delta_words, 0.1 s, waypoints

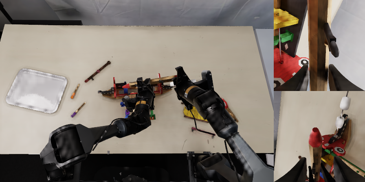R 168 710 291, -20 79 58, 32 62 -72, 35. L 64 787 323, 20 44 87, -37 -79 48, 23. Camera 933, 2 94 34, 100 -2 0

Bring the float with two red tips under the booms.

R left 1 down 9 away 9 tipaway 0 open 1 L away 1 tipaway 0 close 23
